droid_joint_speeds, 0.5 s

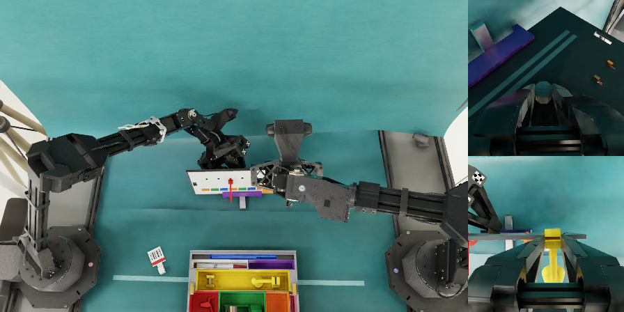R joints -14 6 7 -32 72 82, 201 -97 213, 54 0 -84, 3 -100 1, 15. L joints 44 31 0 -59 64 -4, 227 2 107, -46 -64 -62, 0 -70 72, 17. Camera -147 -4 1031, 42 3 -91, 2 -100 -2

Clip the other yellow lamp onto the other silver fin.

[0.11, -0.07, -0.11, 0.02, 0.21, -0.02, 0.95, 0.00, 0.00, 0.00, 0.00, 0.00, 0.00, 1.00]
